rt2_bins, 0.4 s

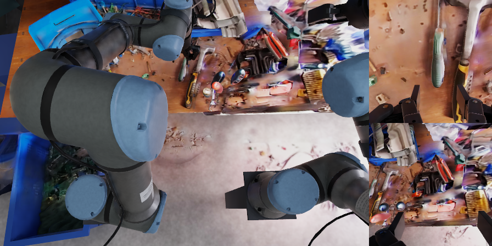R 368 -334 483, 48 2 -88, 0 -100 -2, 88. L 497 18 128, 0 0 -100, -22 -98 0, 48. Camera -37 10 985, 31 0 -95, -2 -100 -1

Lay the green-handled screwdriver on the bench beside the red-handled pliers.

0 128 128 128 128 128 128 0 129 126 123 128 128 128 115
